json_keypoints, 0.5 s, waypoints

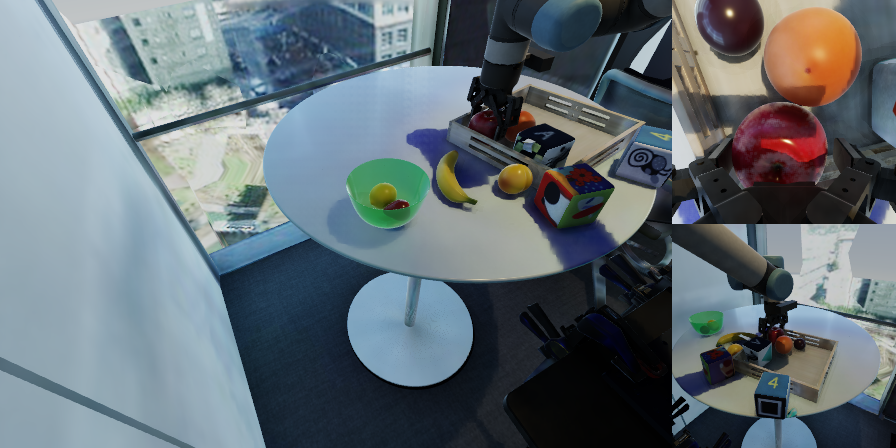R 635 -51 46, 0 0 -100, -99 14 0, 85. Camera 150 525 463, 66 -24 -72, -42 -90 -9
{"arm": {"points": [635.6, -50.8, 166.1, 687.4, -58.2, 46.1, 583.6, -43.8, 46.1]}}

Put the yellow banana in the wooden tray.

{"arm": {"points": [631.8, -40.4, 233.8, 668.4, -43.4, 113.7, 595.0, -37.9, 113.8]}}
